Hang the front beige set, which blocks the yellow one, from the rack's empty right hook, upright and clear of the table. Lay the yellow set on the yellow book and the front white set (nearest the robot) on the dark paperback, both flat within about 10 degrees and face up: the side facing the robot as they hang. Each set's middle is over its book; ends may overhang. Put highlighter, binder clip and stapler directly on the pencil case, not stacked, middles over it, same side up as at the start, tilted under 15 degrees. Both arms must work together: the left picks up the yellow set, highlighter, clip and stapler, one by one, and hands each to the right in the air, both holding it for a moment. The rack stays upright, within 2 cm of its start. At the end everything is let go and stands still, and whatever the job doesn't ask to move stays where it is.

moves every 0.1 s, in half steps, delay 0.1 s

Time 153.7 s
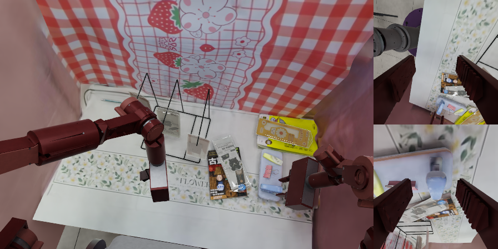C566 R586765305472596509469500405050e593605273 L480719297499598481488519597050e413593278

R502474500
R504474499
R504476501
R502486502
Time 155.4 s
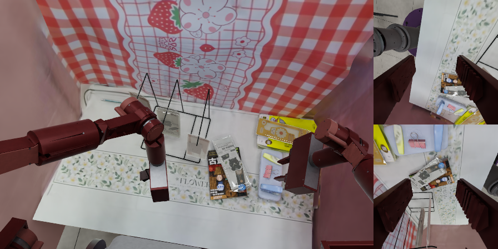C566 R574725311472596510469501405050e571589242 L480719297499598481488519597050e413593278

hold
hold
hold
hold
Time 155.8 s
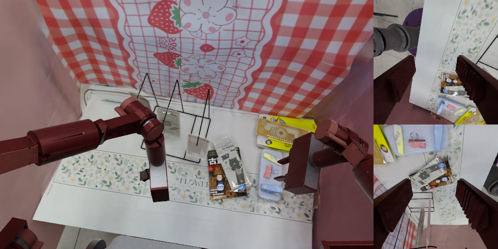C566 R574725311472596510469501405050e571589242 L480719297499598481488519597050e413593278

hold
hold
hold
hold
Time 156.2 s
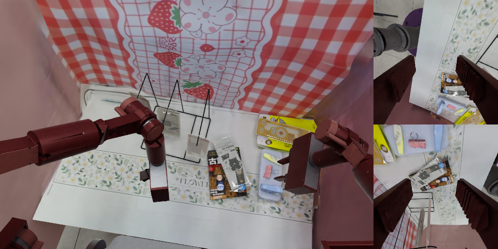C566 R574725311472596510469501405050e571589242 L480719297499598481488519597050e413593278

hold
hold
hold
hold
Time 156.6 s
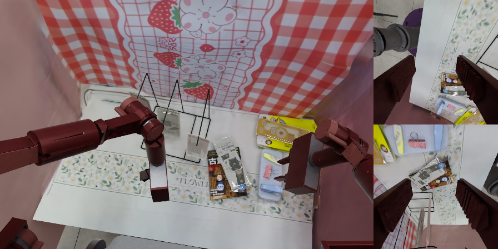C566 R574725311472596510469501405050e571589242 L480719297499598481488519597050e413593278

done
